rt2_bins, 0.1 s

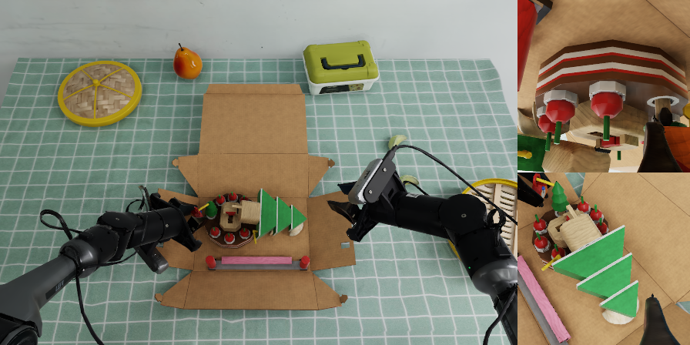R 301 -154 196, 46 64 -62, 81 -59 -1, 35. L 316 126 68, 46 -50 -74, 74 67 0, 30. Camera 0 -3 851, 47 0 -88, 0 -100 0

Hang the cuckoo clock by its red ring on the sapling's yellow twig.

0 128 128 128 128 128 128 165 128 128 128 128 128 128 193
